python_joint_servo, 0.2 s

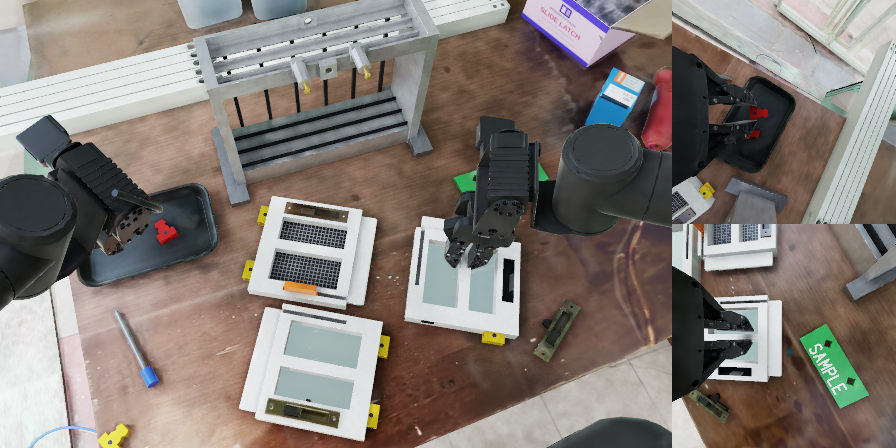R joints -57 -61 76 -106 -155 14 -75, 390 -249 22, 0 1 -100, -50 -87 -1, 16. L joints -90 38 -108 -81 154 9 64, 582 227 70, 30 16 -94, 47 -88 0, 29. Camera 155 50 783, 42 -15 -89, -34 -94 0
right.servo_j([-1.000, -1.070, 1.335, -1.853, -2.702, 0.236, -1.303])
right.gripper.move(0.016)
left.servo_j([-1.569, 0.657, -1.882, -1.410, 2.694, 0.164, 1.116])
left.gripper.move(0.029)

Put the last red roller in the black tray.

right.gripper.move(0.000)
left.servo_j([-1.553, 0.651, -1.863, -1.377, 2.689, 0.175, 1.121])
left.gripper.move(0.000)
